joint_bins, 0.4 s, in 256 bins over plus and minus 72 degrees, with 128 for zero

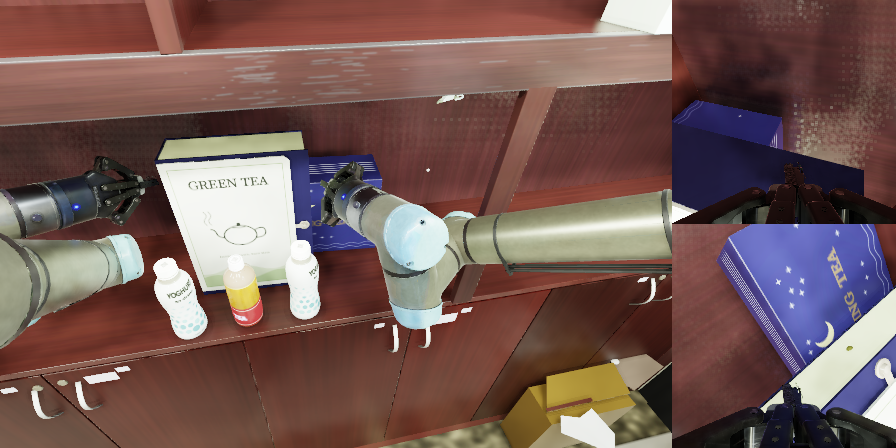R joints 129 -53 89 -197 -114 -43, 631 148 295, 92 23 -31, -38 54 -75, 0. L joints 104 -62 102 -193 -144 103, 683 491 312, 72 -64 -27, 31 -5 95, 1. Camera 49 247 688, 75 -15 -64, -19 -98 1

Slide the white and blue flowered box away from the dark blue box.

124 132 119 131 132 114 1 128 128 128 128 128 128 1
